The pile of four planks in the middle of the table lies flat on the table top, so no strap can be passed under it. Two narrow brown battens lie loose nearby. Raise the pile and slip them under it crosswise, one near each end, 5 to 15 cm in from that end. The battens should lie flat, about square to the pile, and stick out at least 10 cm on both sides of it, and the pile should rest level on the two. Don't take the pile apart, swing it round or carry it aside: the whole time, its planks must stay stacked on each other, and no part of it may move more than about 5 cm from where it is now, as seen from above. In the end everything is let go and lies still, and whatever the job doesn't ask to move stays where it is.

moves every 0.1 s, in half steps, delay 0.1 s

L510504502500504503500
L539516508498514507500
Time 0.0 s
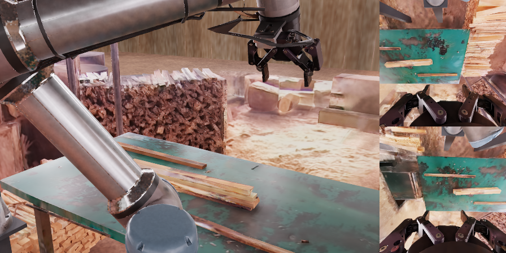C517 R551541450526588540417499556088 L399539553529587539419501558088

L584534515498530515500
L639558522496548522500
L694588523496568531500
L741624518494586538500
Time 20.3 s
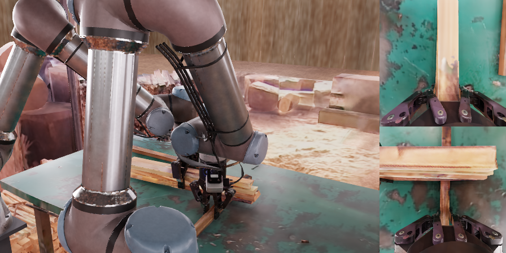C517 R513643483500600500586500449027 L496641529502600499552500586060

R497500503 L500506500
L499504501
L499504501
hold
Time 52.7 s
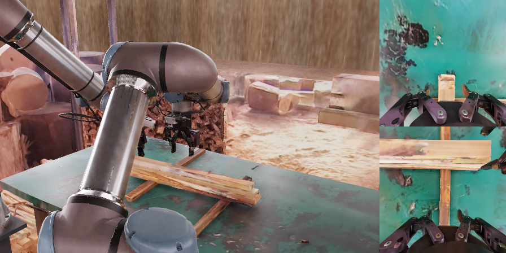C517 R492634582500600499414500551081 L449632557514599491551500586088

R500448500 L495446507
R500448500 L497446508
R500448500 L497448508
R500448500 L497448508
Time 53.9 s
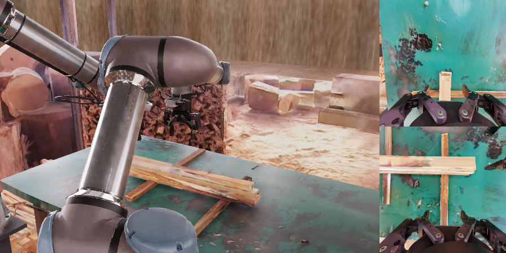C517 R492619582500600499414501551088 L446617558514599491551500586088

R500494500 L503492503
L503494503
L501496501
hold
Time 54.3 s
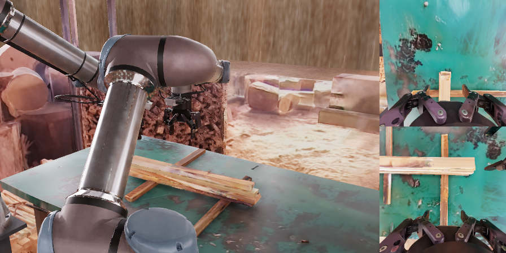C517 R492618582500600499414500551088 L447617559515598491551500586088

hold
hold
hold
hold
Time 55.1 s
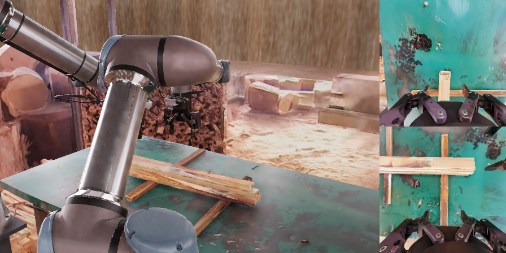C517 R492618582500600499414500551088 L447616559515598491551499586088

hold
hold
hold
hold
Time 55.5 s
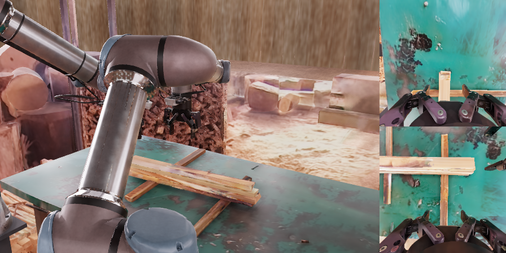C517 R492618582500600499414500551088 L447616559515598491551500586088

done
